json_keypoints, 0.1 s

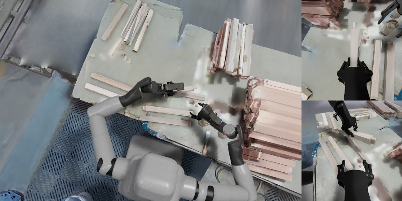R 425 -154 145, 42 69 -59, 88 -46 9, 72. L 516 -5 132, 33 -55 -77, -94 -29 -19, 26. Camera 125 50 1447, 21 5 -98, 26 -97 0
{"right": {"points": [374.2, -235.9, 215.6, 384.1, -132.1, 140.4, 465.5, -175.0, 148.6]}, "left": {"points": [476.1, 61.5, 223.7, 494.4, -11.3, 127.3, 537.2, 2.1, 136.2]}}

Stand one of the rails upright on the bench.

{"right": {"points": [419.3, -198.7, 218.2, 418.2, -111.2, 126.1, 495.8, -139.7, 135.8]}, "left": {"points": [497.5, 115.3, 237.1, 544.6, 32.6, 163.2, 562.2, 40.9, 167.8]}}
